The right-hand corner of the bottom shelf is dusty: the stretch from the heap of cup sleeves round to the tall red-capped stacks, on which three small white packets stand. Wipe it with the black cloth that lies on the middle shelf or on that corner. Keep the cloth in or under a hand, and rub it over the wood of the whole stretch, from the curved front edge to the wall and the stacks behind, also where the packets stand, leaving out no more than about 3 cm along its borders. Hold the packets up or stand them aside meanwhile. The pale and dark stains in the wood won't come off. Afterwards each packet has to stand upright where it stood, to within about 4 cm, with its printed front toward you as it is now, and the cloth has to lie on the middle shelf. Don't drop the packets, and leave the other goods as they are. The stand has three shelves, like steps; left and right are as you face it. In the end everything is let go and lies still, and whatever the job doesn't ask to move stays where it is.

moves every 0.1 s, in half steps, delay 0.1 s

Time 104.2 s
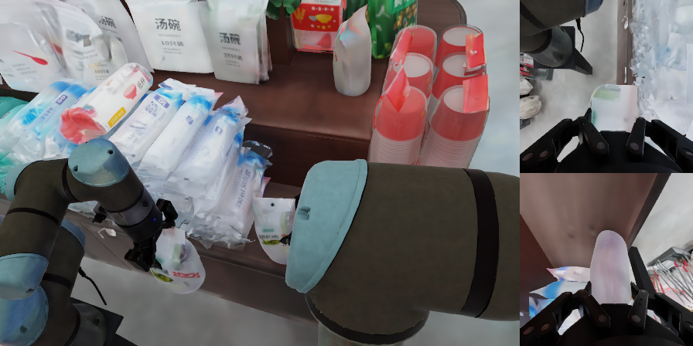C551 R484704363430571510485500401075 L422674337500600500532500595073

R524446479
R516466487
R507486494
hold
hold
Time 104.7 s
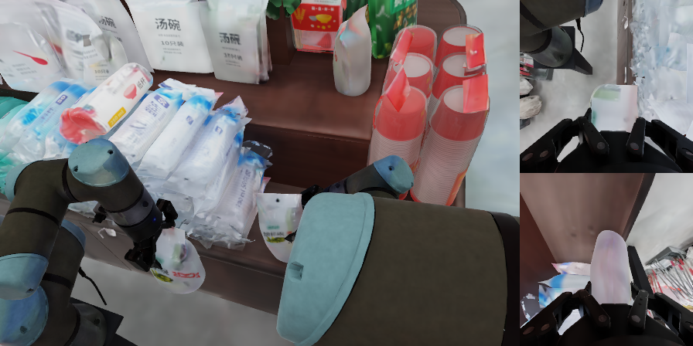C551 R487697361430571510485500401075 L422674337500600500532500595073

R505472495500506500490
R510442490500514500490
R517398484500524500490
R521376483500530500490
R528364496500538500490
R531366510500546500490
